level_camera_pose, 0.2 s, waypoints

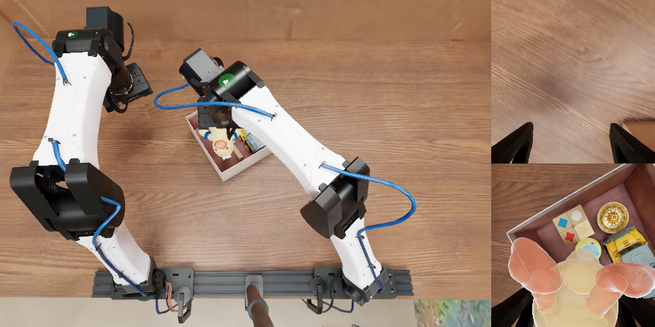R -49 633 323, -11 96 27, 99 9 8, 61. L -273 616 369, -16 97 21, 86 3 50, 61. Camera 791, 2 95 31, 100 -2 0
R488658331489596527599509508061 L432654342484597521586503550061

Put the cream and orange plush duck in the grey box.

R488658331489595528599509508049 L432650343485596524586501550061
